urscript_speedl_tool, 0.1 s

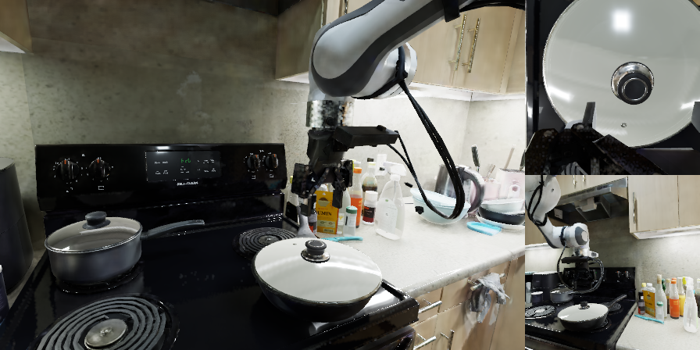R 128 180 525, 0 100 1, -82 1 -57, 88. Camera 422, 1 20 98, 100 -3 0

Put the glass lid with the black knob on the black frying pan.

speedl(in_tool([0.036, -0.003, -0.116, -0.02, -0.03, 0.01]), a=5)
rq_move(0)
